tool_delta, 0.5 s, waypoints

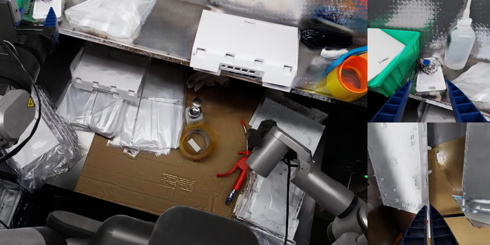R 261 1017 245, 18 92 35, -43 40 -81, 4. L -335 607 428, -1 32 95, 100 0 1, 62. Camera 1062, 0 96 27, 100 0 0

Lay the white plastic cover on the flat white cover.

R499508511500500500496 L500500500500500500501
